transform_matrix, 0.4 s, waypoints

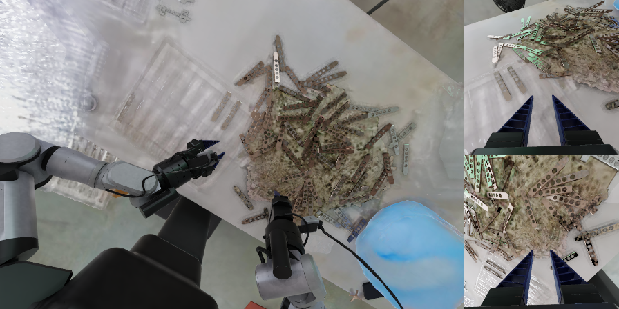R 309 -194 118, 27 -3 -96, -86 -47 -22, 37. L 346 48 68, 64 -44 -63, -57 -82 -1, 42. Camera 449 70 756, -15 -10 -98, 54 -84 0
right matrix: 0.443 -0.855 0.268 0.309 -0.883 -0.468 -0.032 -0.194 0.153 -0.222 -0.963 0.118; gripper: 0.037
left matrix: 0.515 -0.568 0.642 0.346 -0.361 -0.823 -0.439 0.048 0.777 -0.006 -0.629 0.068; gripper: 0.042

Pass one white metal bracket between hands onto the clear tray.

right matrix: 0.084 -0.985 0.148 0.260 -0.996 -0.078 0.044 -0.172 -0.032 -0.151 -0.988 0.098; gripper: 0.036
left matrix: 0.331 -0.855 0.400 0.263 -0.550 -0.519 -0.654 0.029 0.767 -0.004 -0.642 0.073
